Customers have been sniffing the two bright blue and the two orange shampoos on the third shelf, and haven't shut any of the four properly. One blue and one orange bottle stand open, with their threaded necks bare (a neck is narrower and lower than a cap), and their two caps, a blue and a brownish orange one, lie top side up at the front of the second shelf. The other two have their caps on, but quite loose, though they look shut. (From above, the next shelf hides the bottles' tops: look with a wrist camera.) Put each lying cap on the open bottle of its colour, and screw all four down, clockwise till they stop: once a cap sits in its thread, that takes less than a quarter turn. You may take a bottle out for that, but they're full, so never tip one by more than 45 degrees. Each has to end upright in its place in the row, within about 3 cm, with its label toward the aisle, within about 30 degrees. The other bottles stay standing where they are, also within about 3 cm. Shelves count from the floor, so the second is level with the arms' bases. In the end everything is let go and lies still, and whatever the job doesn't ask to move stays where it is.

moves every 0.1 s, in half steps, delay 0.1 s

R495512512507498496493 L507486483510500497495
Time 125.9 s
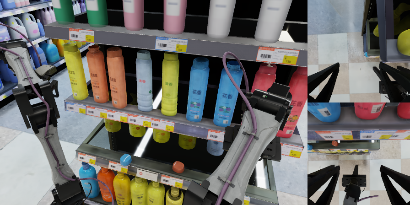C533 R565621363513590541595500470090 L387621446514589544595500468090

R491522524512496492493 L514474466518500492495
R472540526515494493500 L527454445528502489500
R458546526517494495500 L532426435539502490500
R453552523518494496500 L540416433543504490500
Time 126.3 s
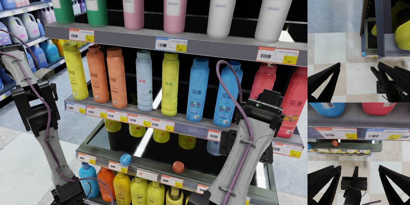C533 R562627365512589544597500474083 L388621440518587547595497470085

R468534519516500497500 L538434454536506493500
R471532522516502497500 L539444464533508492500
R468536525518500496500 L540450468532508490500
R456554527518498496500 L542448459536506488500
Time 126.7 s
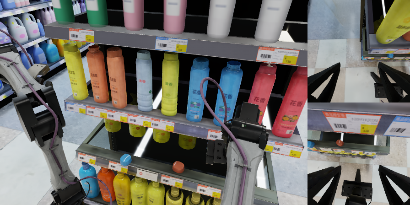C533 R553635367510586551598501480083 L392612431520578559596498470085

R469542520516502497500 L537448465533506492500
R471534528520504498500 L549448476536506495500
R469534535522504497500 L556452486536508493500
R457546537524500497500 L563456486537508492500
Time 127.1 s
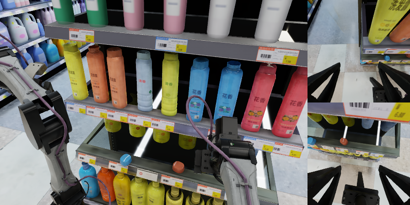C533 R545645369507583555599501486083 L397608425522569569596499470085

R470532532522504497500 L546456492534506494500
R474526538527506500500 L547458498536504493500
R470524543530506501500 L549460503537504490500
R454536546530502501500 L558462505538502488500
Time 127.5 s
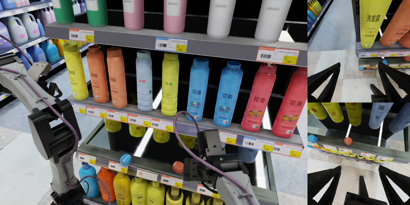C533 R538654371504579561600501491083 L404605423525559577595501469085

R463524541526504502500 L550458505535502491500
R467512555533506504500 L552454506536504493500
R465508568537506505500 L553454508537504492500
R455518575540500506500 L559458508539504490500
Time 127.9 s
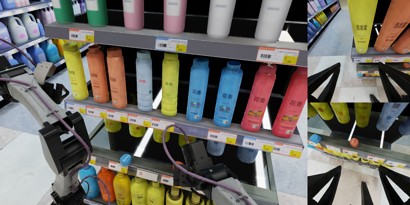C533 R530662376501574567600502496083 L411603422525547584595502470085

R461506563533500506500 L548458506533502492500
R471498574536502507500 L552450506539502492500
R475492588538502509500 L561448508543502490500
R482494581534502508500 L559456507539502490500
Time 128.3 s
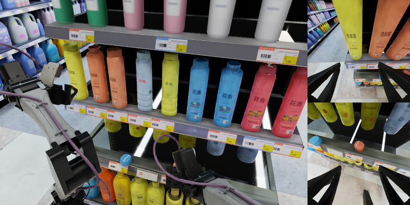C533 R525670383499568573600503499083 L420601422528534590595502470085

R487494584531500505500 L556446510541498491500
R492480587533498504500 L543442516543494490500
R491472589533496504500 L542454520538494488500
R489474571528494502500 L524454517534490489500
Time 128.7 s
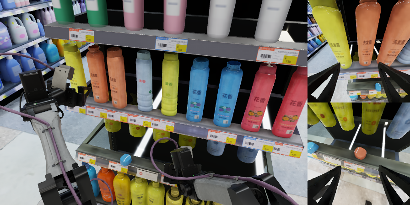C533 R524675393500563578600503497083 L432599423533517593594502466085

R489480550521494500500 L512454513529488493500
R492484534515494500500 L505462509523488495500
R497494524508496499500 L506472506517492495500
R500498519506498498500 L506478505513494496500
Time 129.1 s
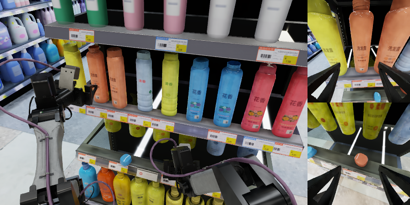C533 R524676399500559580600502499083 L436597425533508594594500467085

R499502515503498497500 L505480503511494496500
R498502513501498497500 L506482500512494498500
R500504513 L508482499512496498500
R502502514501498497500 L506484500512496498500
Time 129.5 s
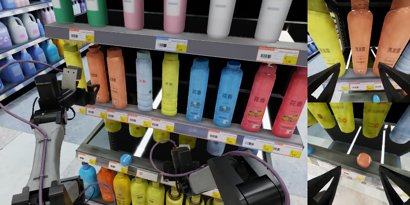C533 R524679399500561579600501499083 L438598426533506594594499467085

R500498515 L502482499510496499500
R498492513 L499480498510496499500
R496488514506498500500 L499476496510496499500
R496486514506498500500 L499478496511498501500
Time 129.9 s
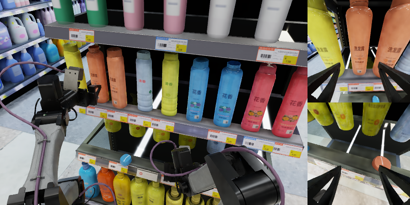C533 R525681399501562578600500499083 L439599427532506595595498468085

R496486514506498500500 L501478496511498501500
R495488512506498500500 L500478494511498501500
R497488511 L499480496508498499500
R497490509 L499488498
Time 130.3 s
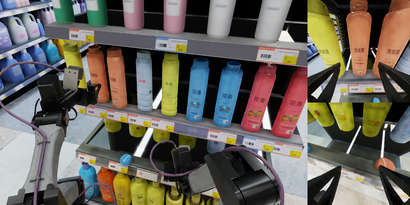C533 R525680400501561579600500499083 L439597426531503595595499469085

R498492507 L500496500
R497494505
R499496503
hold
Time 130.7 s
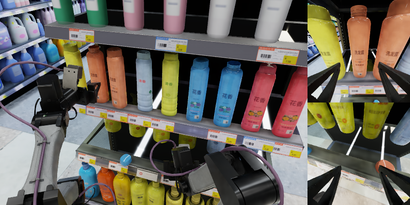C533 R524679401500560580600500500083 L439596426531501595595499469085

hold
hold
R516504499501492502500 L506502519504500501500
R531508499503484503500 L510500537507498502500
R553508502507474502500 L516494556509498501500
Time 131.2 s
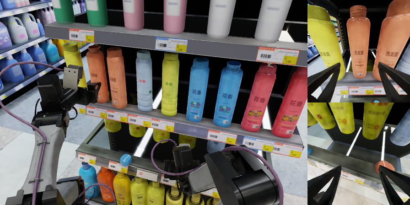C533 R526679402499559580600501500083 L440596427532500595595500468085

R556512499506464500500 L513486567509496501500
R556506503510458497500 L510490570508494499500
R546502506511454496500 L509492567506494500500
R520500502510458497500 L504486547508494499500
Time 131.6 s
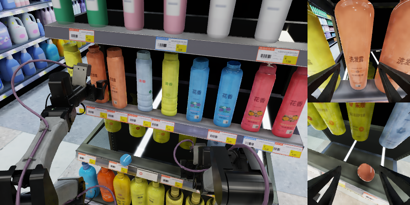C533 R542680403495557582600501506083 L444599437533501594594500467085

R502508506510464497500 L503492535504494501500
R494516508510470497500 L502492527503496501500
R494518506506480498500 L502494520
R492518507506486498500 L499492515
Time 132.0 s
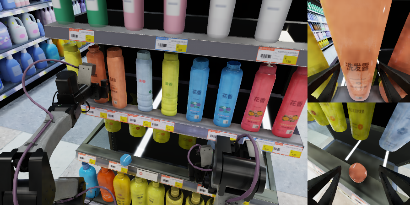C533 R546684404485556581598499518083 L445602443532503595595499468085

R485510511508490499500 L498484507
R484512509506492500500 L499480503
R487514504503494501500 L499480503
R488510502501496502500 L499482503
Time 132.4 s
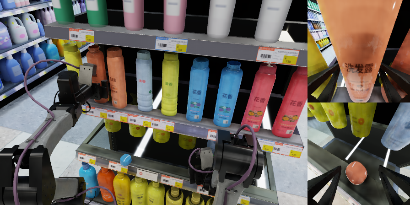C533 R546687405484556581598498521083 L445603444531504595595499469085

R487514498 L501482502
R486518494497496503500 L501482502
R487520493495496504500 L501484502
R487520492495496504500 L501488502
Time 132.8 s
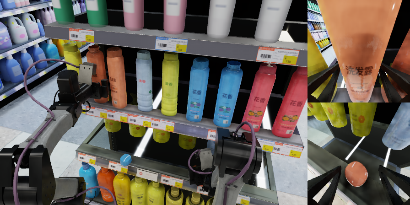C533 R546689405483556581598498521083 L445601445531503595595499469085

R487514493497496503500 L500496500
R487510493
R488504495
R487504493
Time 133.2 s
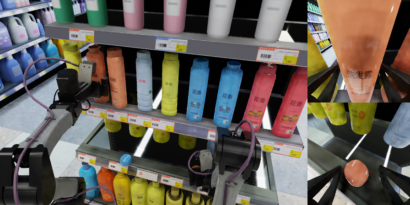C533 R546690405483557581598499521083 L445600445531502595595499469085

R487506493
R487506493
R489506493
R491506492
